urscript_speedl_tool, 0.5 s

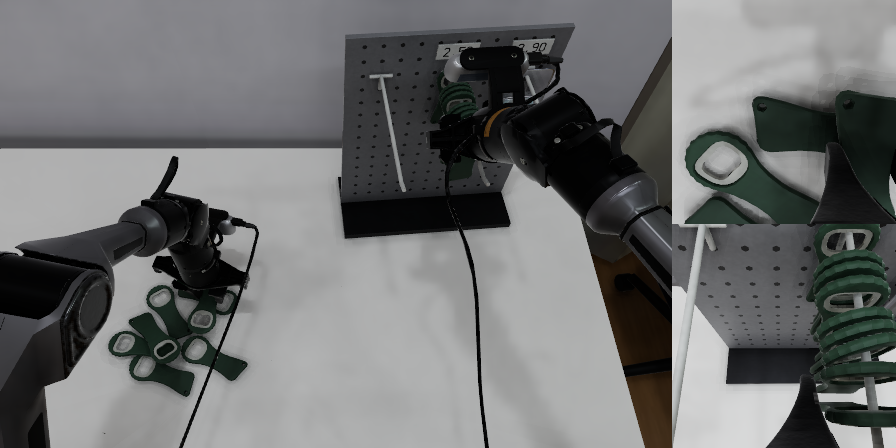R 176 526 466, -6 76 65, 100 0 9, 57. L -196 811 383, 0 100 -1, 98 0 -20, 31. Camera 844, 1 84 54, 100 -1 0

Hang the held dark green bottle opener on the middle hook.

speedl(in_tool([-0.057, 0.000, -0.106, -0.01, 0.04, 0.04]), a=5) # right
rq_move(82) # right
speedl(in_tool([-0.035, 0.161, -0.054, -0.38, 0.11, -1.36]), a=5) # left
rq_move(211) # left
